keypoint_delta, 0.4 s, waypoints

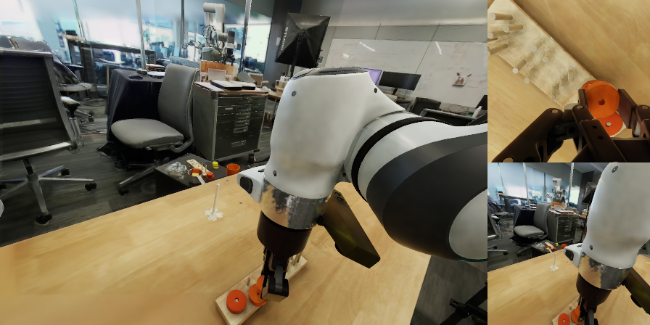R 85 341 218, 0 100 -1, -13 -1 -99, 36. Camera 399, 6 45 89, 99 -12 0

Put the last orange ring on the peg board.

R491510499498499467507500538
